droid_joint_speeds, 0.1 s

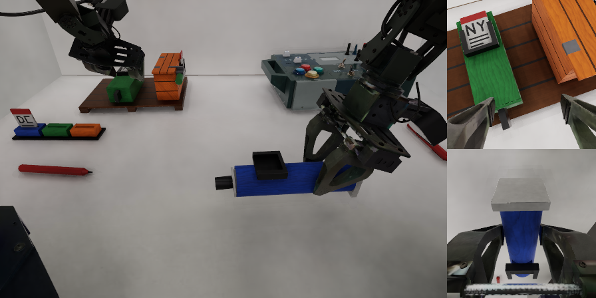R joints 35 1 60 42 24 86, 166 -99 70, -4 34 -94, -100 -4 2, 43. L joints -1 23 29 66 -7 -54, 492 260 97, 65 -11 -75, -25 -97 -7, 65. Camera -111 29 324, 80 1 -60, 0 -100 -1

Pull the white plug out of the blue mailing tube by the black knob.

[-0.09, -0.40, -0.20, -0.46, 0.52, 0.55, 0.52, -0.08, -0.11, 0.21, 0.17, -0.19, 0.11, 0.06]
